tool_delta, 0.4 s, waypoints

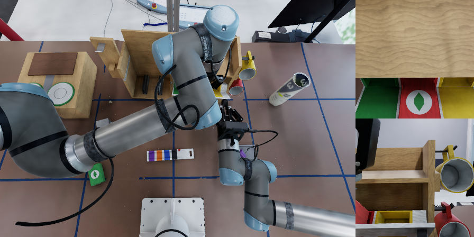R 208 634 300, 6 16 99, 100 1 -6, 13. L 92 570 327, -2 100 4, 100 2 -5, 53. Camera 811, 2 94 34, 100 -2 0

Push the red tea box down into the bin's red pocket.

R498501500500500500487 L518501519499501501499
